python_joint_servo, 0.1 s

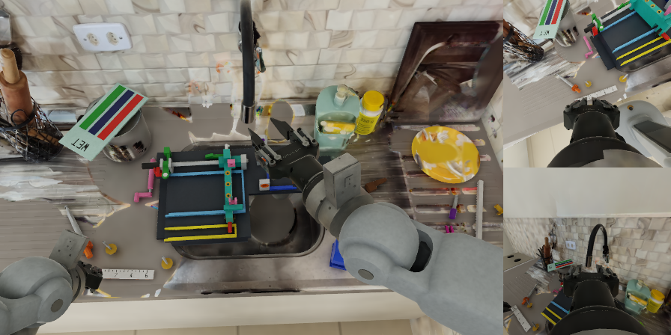R joints -100 -29 80 131 126 -10 31, 519 -95 384, 85 44 -30, 46 -89 -1, 44. L joints -98 -58 149 -138 -142 22 -25, 356 274 103, 36 9 -93, -36 -91 -23, 15. Camera 126 -62 952, 48 -2 -88, -4 -100 0
right.servo_j([-1.740, -0.502, 1.396, 2.288, 2.191, -0.175, 0.533])
right.gripper.move(0.044)
left.servo_j([-1.702, -1.011, 2.605, -2.406, -2.485, 0.383, -0.434])
left.gripper.move(0.015)

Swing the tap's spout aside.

left.servo_j([-1.697, -0.967, 2.647, -2.394, -2.690, 0.233, -0.526])
left.gripper.move(0.014)
